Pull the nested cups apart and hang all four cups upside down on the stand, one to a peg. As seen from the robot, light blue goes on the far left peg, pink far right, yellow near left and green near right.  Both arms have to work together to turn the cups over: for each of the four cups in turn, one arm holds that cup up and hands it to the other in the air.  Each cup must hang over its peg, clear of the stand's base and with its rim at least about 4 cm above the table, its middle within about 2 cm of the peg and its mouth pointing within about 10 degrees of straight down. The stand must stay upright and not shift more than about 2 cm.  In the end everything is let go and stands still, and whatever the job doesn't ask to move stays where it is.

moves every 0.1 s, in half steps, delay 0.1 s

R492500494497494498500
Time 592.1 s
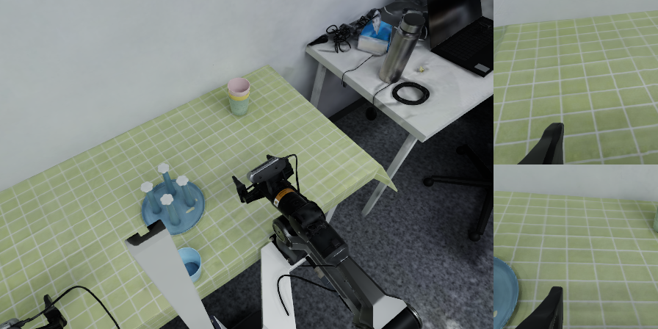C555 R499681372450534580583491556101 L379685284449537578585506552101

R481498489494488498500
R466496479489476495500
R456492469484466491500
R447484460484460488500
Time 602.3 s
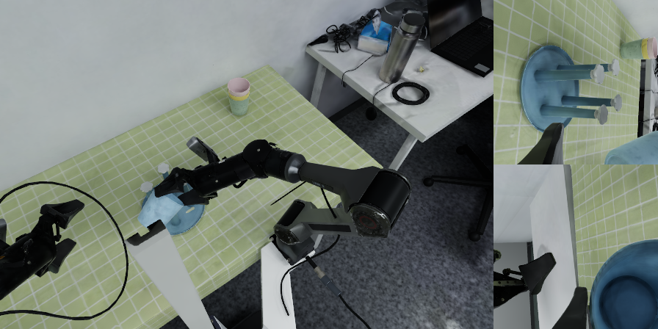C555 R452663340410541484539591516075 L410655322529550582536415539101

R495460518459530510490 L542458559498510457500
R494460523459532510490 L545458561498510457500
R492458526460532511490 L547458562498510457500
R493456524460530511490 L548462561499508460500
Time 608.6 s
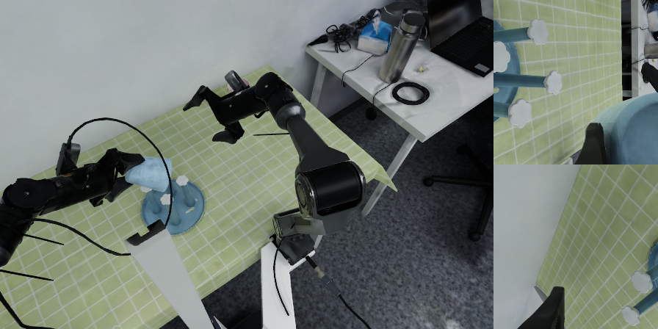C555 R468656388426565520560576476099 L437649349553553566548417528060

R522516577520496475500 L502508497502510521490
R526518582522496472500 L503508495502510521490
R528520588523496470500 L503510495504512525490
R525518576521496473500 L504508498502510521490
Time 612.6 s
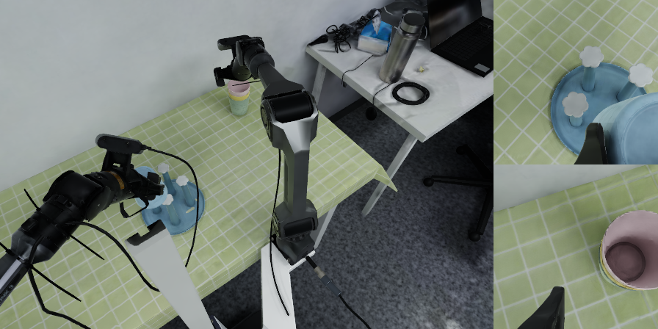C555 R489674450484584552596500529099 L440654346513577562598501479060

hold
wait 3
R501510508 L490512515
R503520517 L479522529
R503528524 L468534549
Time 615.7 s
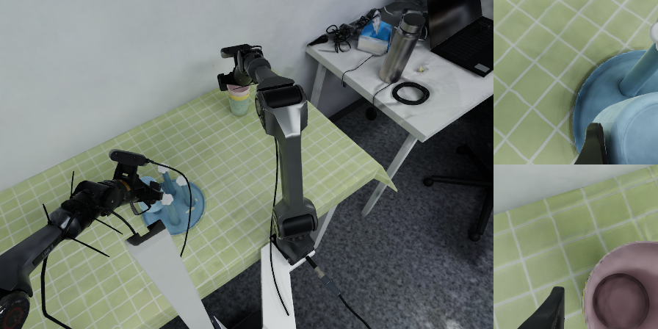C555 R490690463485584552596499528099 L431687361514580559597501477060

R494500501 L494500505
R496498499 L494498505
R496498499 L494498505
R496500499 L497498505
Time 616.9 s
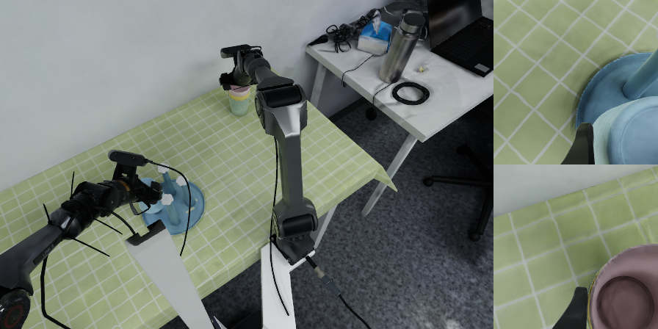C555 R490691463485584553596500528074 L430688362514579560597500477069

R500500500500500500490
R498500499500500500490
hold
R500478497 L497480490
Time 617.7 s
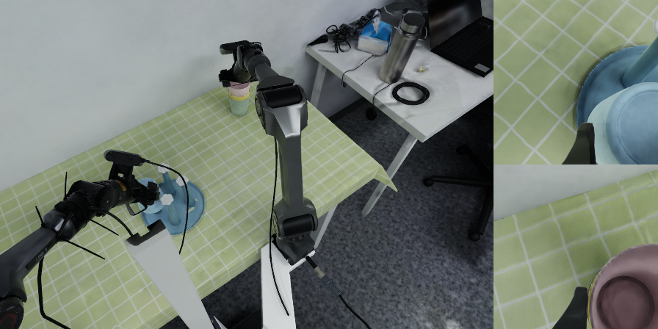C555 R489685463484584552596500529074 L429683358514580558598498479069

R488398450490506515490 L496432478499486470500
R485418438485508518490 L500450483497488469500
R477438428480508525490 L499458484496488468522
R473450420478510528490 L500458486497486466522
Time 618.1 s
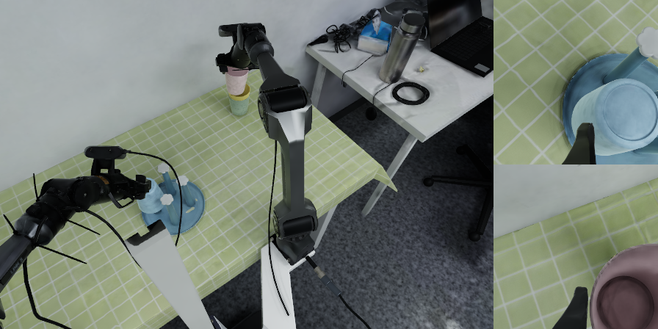C555 R488669457480585548596508526074 L428674355521579558598483488074

R474460423479510527490 L501460488497488469512
R473472417478510528490 L502460490499486467500
R472480412475510529490 L501462488499486467500
R473484420477510526490 L502464490499488470500
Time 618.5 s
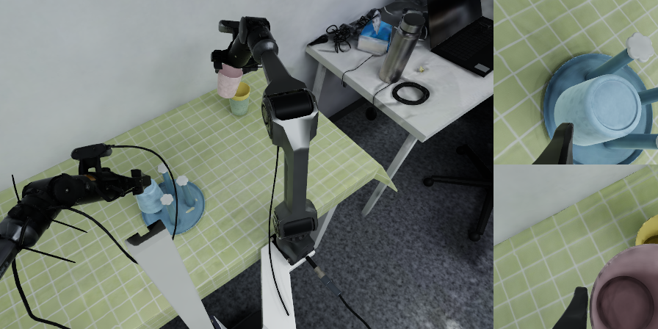C555 R483663446470586541595525518074 L427669353529576558594466497090

R471484419476510527490 L502468487497488469500
R471486413478510528490 L502470487496488468500
R473488420479508527490 L502474487496490471500
R471486419478508528490 L502476484496488468500
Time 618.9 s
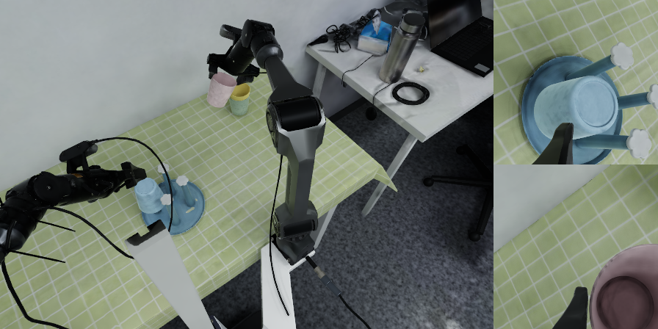C555 R480661434460585534591540508074 L427664352537572559587451506090

R469486415475508529490 L503476482496488468500
R472488422477508526490 L502478484496488471500
R471488416476508527490 L503474485495488469500
R469486412477508530490 L502474484494486467500
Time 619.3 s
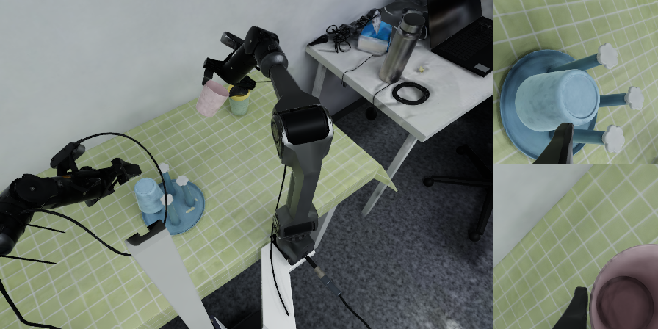C555 R476659422449582527584553498074 L426661351543567561577438514090

R471488419479506527490 L503476485496488468500
R470486418478508528490 L502474484496488468500
R468486414475508529490 L502474484495486465500
R470486420477508526490 L503476485495488469500
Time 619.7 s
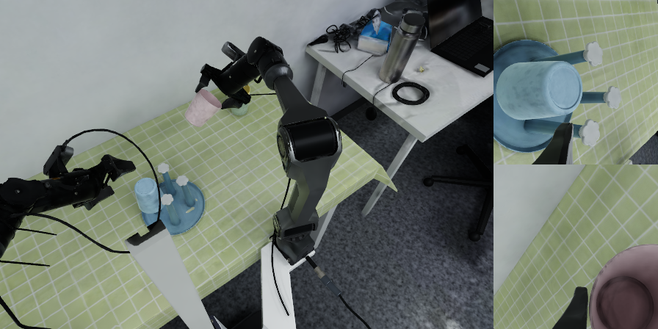C555 R471657410439576522575564487074 L426658349548561563564427522090

R469486419478506528490 L503474485496488468500
R468486414477508530490 L503472485495486465500
R472486422479506527490 L503474485496488468500
R469484422479508527490 L503474485496488468500
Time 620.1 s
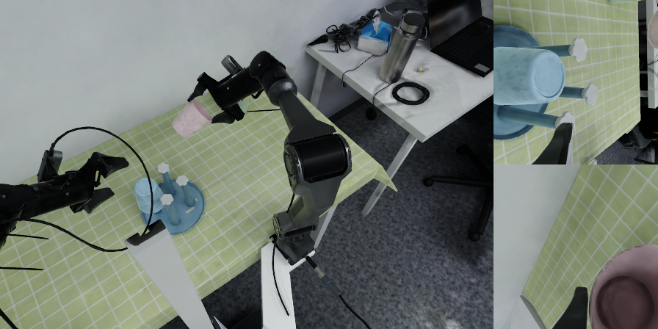C555 R467655398429569517564572475074 L425654348552555565549418529090

R470484420479510529490 L502472484497486466500
R473486427480510528490 L502474484497488469500
R472484424478510528490 L503472485496488468500
R469484422477510530490 L505472486495488465500
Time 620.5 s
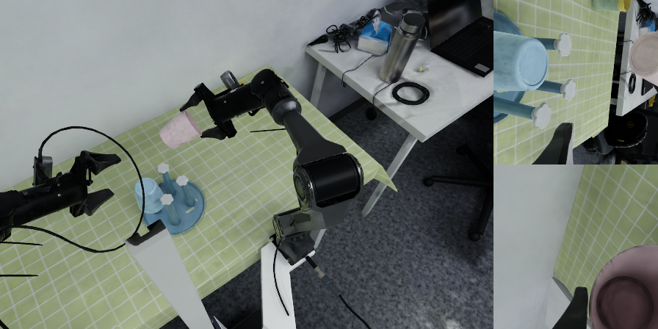C555 R463653386421559514552578464074 L424651346555547569532412535090

R472486429479508527490 L506476487496488468500
R471486426478508528490 L510474490495486465500
R472484422477510530490 L513472492495484462500
R480488442484508523490 L511478495496488471500
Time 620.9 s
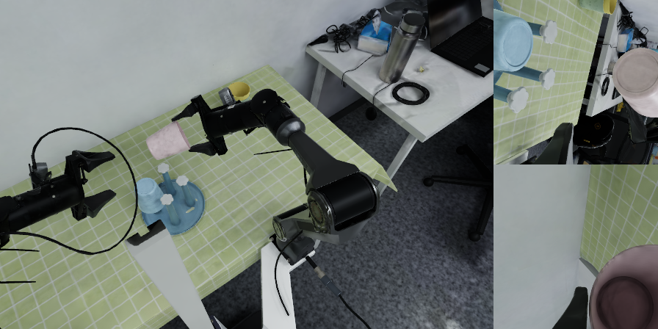C555 R458651374414549513538580453074 L424648345557540572514409540090

R484488450485506521490 L518482503497490476500
R483488451486506520490 L523488509499490480500
R486492464487504515490 L520490507500494486500
R488492465488504514490 L521494508500496490500
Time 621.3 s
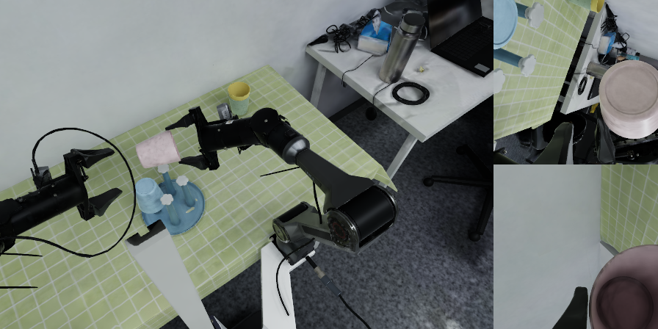C555 R455650366409540513527580446074 L427646346557535575500409542090

R490492466488504514490 L524498512500498493500
R492494473490502510490 L521500508
R493494475491502509490 L518502510
R493494475491502509490 L516502512
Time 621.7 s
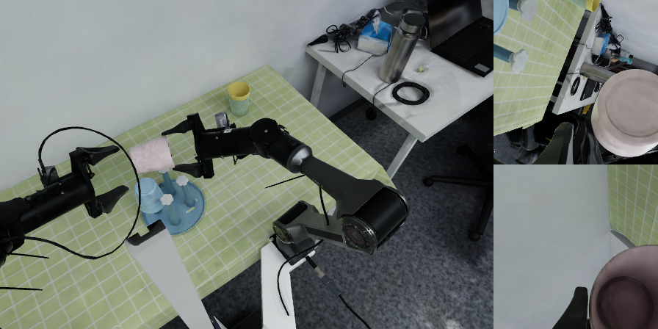C555 R453649361407535513521578442074 L429646347557533575496410543090

R495496479494502508490 L515502510
R495496479494502508490 L513500509
R495496479494502508490 L513496509
R497496480493500507490 L515496510
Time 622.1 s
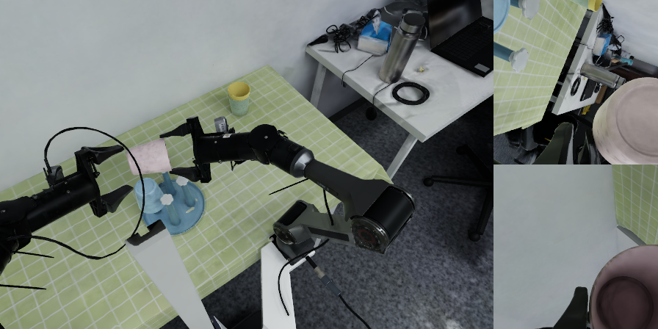C555 R452649359406532514518578440074 L431647349556534575495410544090

R497496480493500507490 L515496510
R495496479493500507490 L516494512
R495496479493500507490 L515494510
R498498486495500504490 L511492508
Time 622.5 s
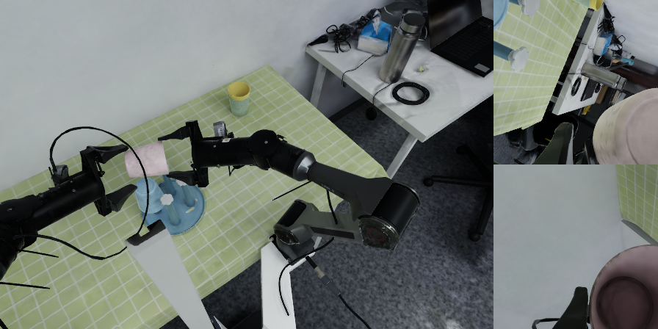C555 R451648356406530514515577438074 L433648350557534575495410544090

R500498490 L505490506
R500498493 L504490505
R500498493 L505492503
R500500493 L505492503
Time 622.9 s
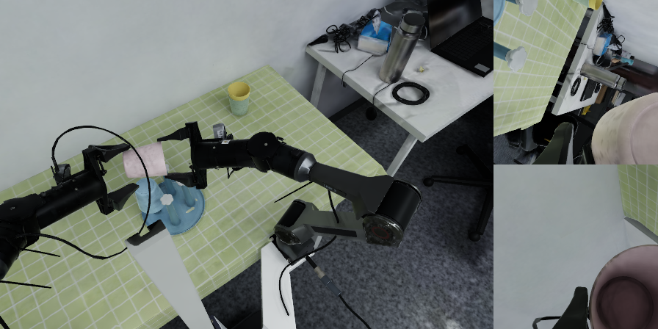C555 R451648356405529515513576436074 L434648350556534575495410544090

R501500491 L503494502
R502500494 L502496501
R502500497
hold
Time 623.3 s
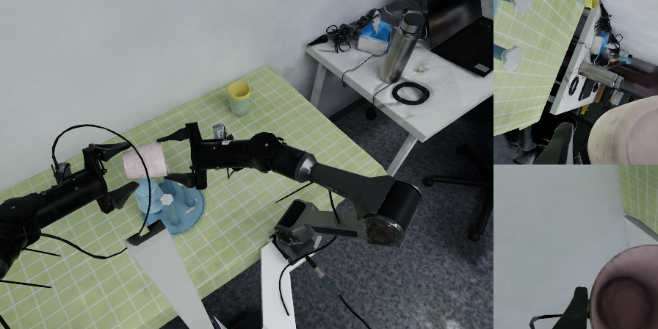C555 R451648355405528514513576436074 L434647351557533576495410543090

hold
hold
L500500500500500500460
L500500500500500500460
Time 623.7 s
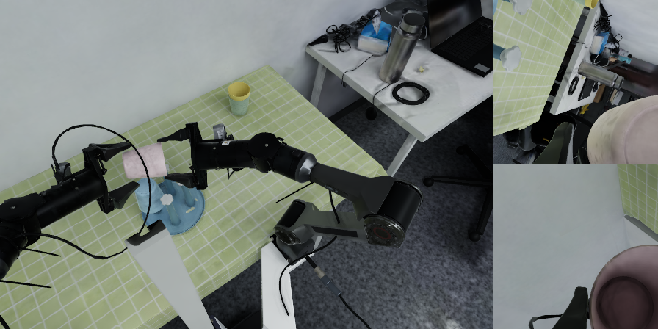C555 R451648355405528514513576436074 L434647351557533576495410542083

L500500500500500500471
L500500500500500500489
L500500500500500500490
L500500500500500500490
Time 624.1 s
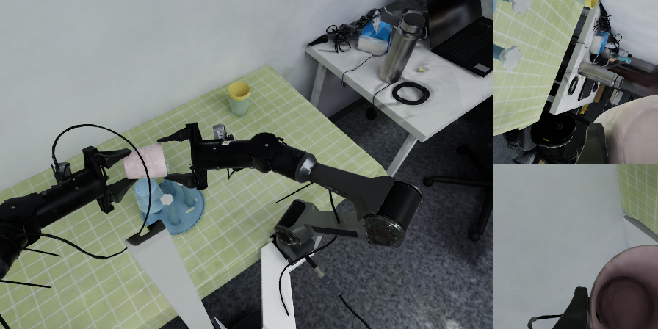C555 R451648355405529514513576436074 L434647351557532576495409542059

R498500499499500502527
R498500499499500502527
R500500500500500500518
hold
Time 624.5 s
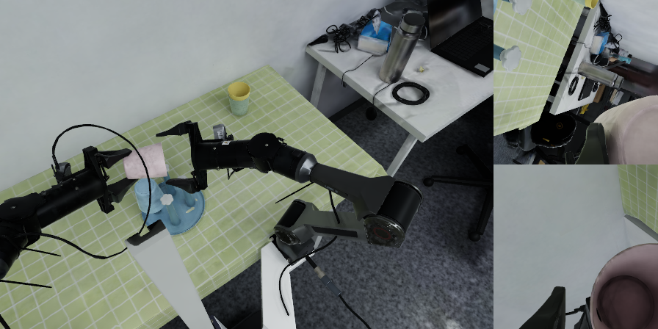C555 R451648355405528514513576436099 L434647351557533576495410542059

hold
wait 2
R520498502 L502500501501502506490
R542496503 L502502501503504510490
R557504523507498490500 L502504501504508515490
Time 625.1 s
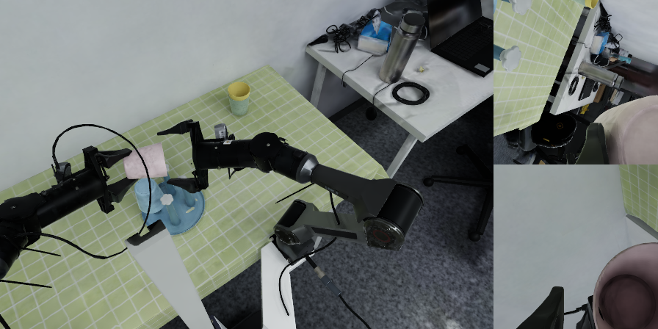C555 R453647355405528515512576436100 L434647351557533576496409542059

R561512538513496482500 L500506503505510521490
R553512540515492479500 L503504502503510520490
R540510550522490476500 L504506501504512522490
R533514565525488471500 L507508500504514525490
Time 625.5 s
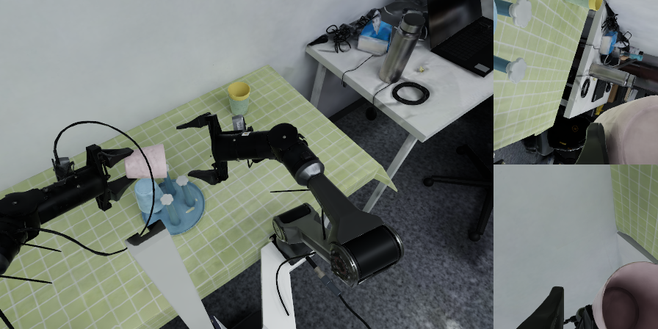C555 R463648361408534516519578441100 L434647352556536574507408540059

R523516561520492475500 L506506499504512522490
R523518565521492473500 L507508500504514525490
R520520573523490470500 L507508500505516528490
R517518563520492475500 L506508499504514522490
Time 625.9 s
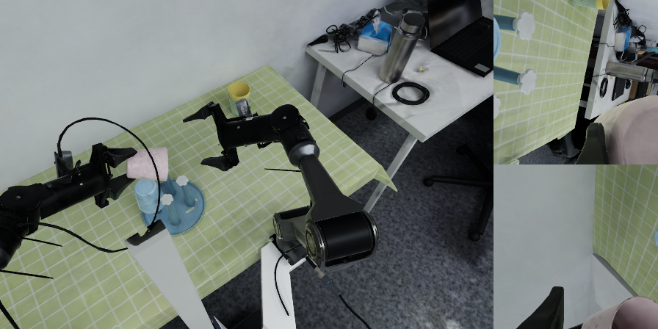C555 R467651371413546517533581452100 L434648352556541572521409536059

R518520569521492473500 L506508499503514524490
R520522575523492470500 L506508499503516527490
R518518569520494475500 L506506499504514522490
R520520573521494473500 L504508498504512522490
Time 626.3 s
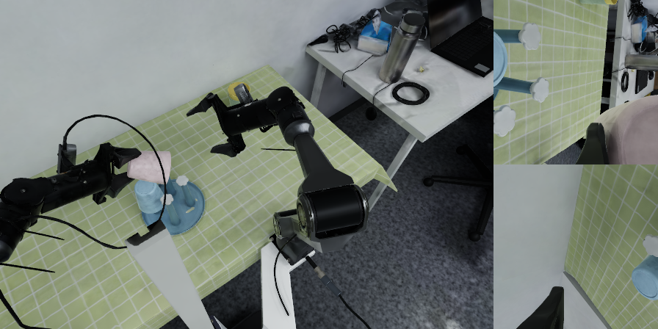C555 R469654380419557517548579463100 L435649353555547569536412532059

R522524584523494470500 L504508501504514525490
R519518574523496474500 L502506501503512524490
R522520579524496473500 L502508501504512525490
R523522585523494470500 L503508500505514528490
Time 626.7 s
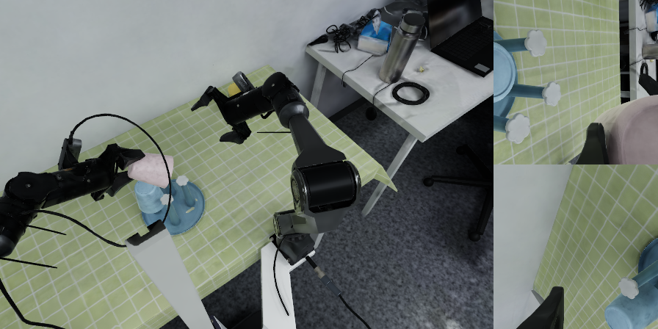C555 R472658391427566520561575473100 L436650353554552566548416526059

R519518574521494473500 L503508500504512522490
R521520578522492472500 L502508501504512525490
R522522584525490471500 L502508501503512527490
R519518574523492474500 L502508501503512524490
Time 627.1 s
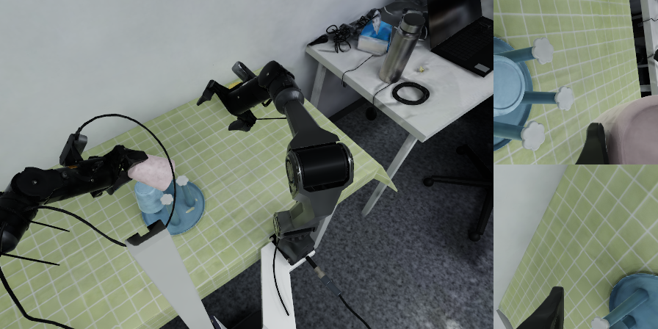C555 R476661401437574524572567483100 L436651353551557564560423521059

R519520577524492473500 L500508503503512524490
R522522584525490468500 L500508503504512525490
R519518574521490473500 L499506502504510522490
R521520578522490472500 L499506502504512525490
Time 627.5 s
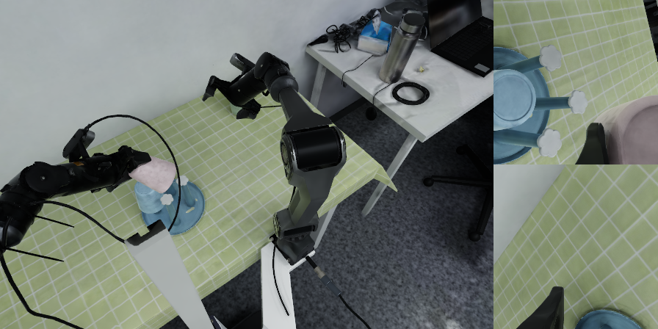C555 R480665412447580529582557494100 L437652354548562562571431514059

R522520584523488470500 L500506503505512528490
R519516574523490474500 L500506503504512525490
R521518578524490473500 L499506502504512525490
R522520584525488468500 L498508503506512526490
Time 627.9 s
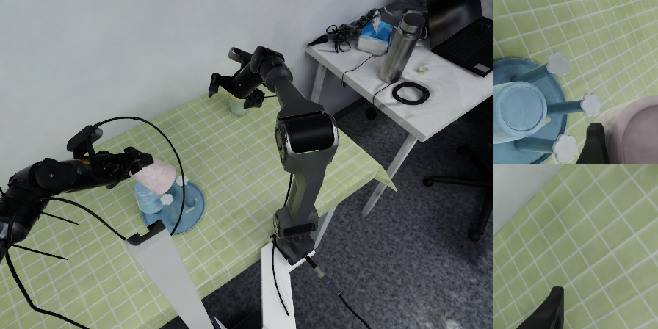C555 R483669423457584534590544504100 L437653354544566561580440507059

R518516576521490473500 L498506503506510523490
R521518578522488472500 L498506503506512526490
R521520581523488470500 L498506506506514529490
R514514564519490479500 L498504503506510523490
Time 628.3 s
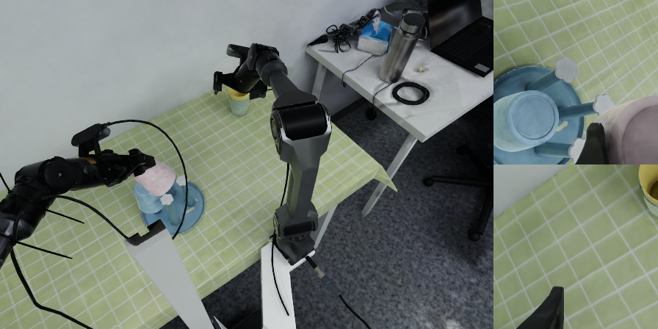C555 R487672433468586540595529513100 L438654355539570560587451500059

R513512558518490481500 L498504503506510526490
R511510557518490481500 L497506505506512529490
R508504547515494486500 L497504505504508522490
R508504545515494486500 L497504505504510525490
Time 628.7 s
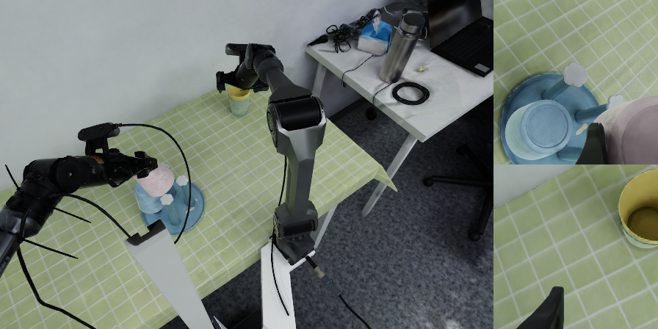C555 R490675441475586544596518520100 L438655356534573559593464492059

R506504543514494488500 L497504505505512528490
R504502537511494491500 L497502505506510523490
R503502534511494491500 L497504505507510525490
R503502534511496491500 L497504505508512527490
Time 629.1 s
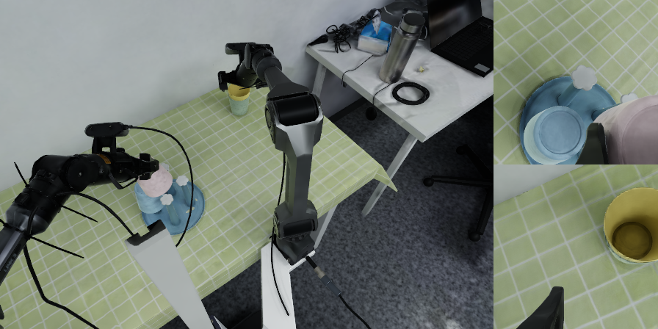C555 R491677445479586547597511523100 L438656356528576559596476485059

R501500530510496492500 L497502505507510522490
R501500530510496492500 L495500507507508522490
R501500530510496492500 L495500507505508521490
R499500529510496492500 L497500505505508521490
